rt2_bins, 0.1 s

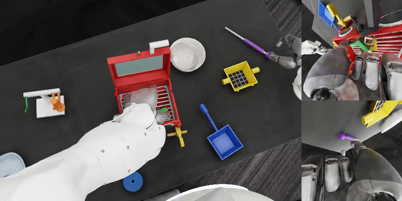R 513 -516 59, 52 22 -82, -46 89 -5, 30, tips -51 -75 198, -46 -110 198, -24 -75 100, -4 -78 94, 14 -85 84. L 445 -62 139, -8 -30 -95, 98 15 -14, 48, tips -51 69 200, -51 129 200, -22 76 100, -2 78 94, 15 87 84. Camera 225 53 964, 29 -11 -95, -37 -93 0

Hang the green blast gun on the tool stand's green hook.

0 128 128 128 128 128 128 169 128 128 128 128 128 128 128 128 128 128 128 128 128 128 128 127 128 128 129 128 128 172 130 131 127 129 124 127 128 128 128 128 128 128 128 128 128
